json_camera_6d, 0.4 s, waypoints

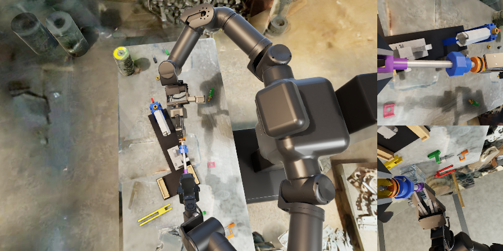R -32 44 1015, 10 99 -8, -24 -5 -97, 24. L -8 226 991, -9 -43 90, 99 -12 4, 22. Camera 1220, 0 -31 -95
{"right": {"position": [-0.032, 0.044, 1.015], "rotation": [0.967, -0.116, -0.229, -0.236, -0.051, -0.970], "gripper": 0.024}, "left": {"position": [-0.008, 0.226, 0.991], "rotation": [-0.085, -0.894, -0.440, 0.992, -0.116, 0.043], "gripper": 0.022}}

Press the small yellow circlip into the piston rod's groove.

{"right": {"position": [-0.030, 0.043, 1.015], "rotation": [0.965, -0.121, -0.231, -0.239, -0.051, -0.970], "gripper": 0.037}, "left": {"position": [-0.007, 0.226, 0.992], "rotation": [-0.085, -0.894, -0.440, 0.993, -0.114, 0.040], "gripper": 0.000}}
